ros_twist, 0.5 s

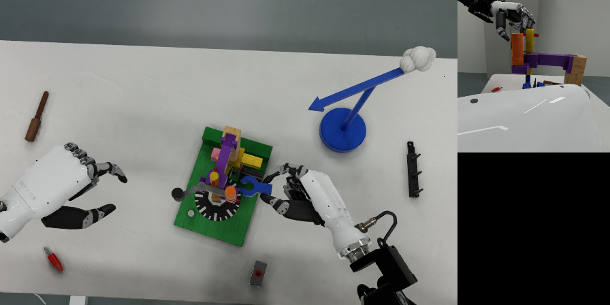R 372 -37 192, 10 99 -3, 99 -10 7, 15, tips -42 134 182, -43 172 195, -48 131 147, -67 136 137, -87 143 129. L 335 184 260, 2 -75 -66, 81 -37 45, 39, tips 17 105 196, 16 177 200, 28 130 154, 49 134 148, 71 139 144. Camera 195 9 956, 30 2 -96, 6 -100 0

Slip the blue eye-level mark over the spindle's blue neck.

right_twist: {linear: {x: -0.011, y: 0.043, z: -0.010}, angular: {x: 0.06, y: 0.09, z: 0.04}}
right_gripper: {position: 0.000}
right_thumb: {thumb_x: 0.000, thumb_y: 0.000, thumb_z: 0.000}
right_index: {index_x: 0.000, index_y: 0.000, index_z: 0.000}
right_middle: {middle_x: 0.000, middle_y: 0.000, middle_z: 0.000}
right_ring: {ring_x: 0.000, ring_y: 0.000, ring_z: 0.000}
right_little: {little_x: 0.000, little_y: 0.000, little_z: 0.000}
left_twist: {linear: {x: -0.032, y: 0.104, z: -0.052}, angular: {x: 0.12, y: 0.07, z: 0.11}}
left_gripper: {position: 0.047}
left_thumb: {thumb_x: 0.000, thumb_y: 0.000, thumb_z: 0.000}
left_index: {index_x: 0.000, index_y: 0.000, index_z: 0.000}
left_middle: {middle_x: 0.000, middle_y: 0.000, middle_z: 0.000}
left_ring: {ring_x: 0.000, ring_y: 0.000, ring_z: 0.000}
left_little: {little_x: 0.000, little_y: 0.000, little_z: 0.000}
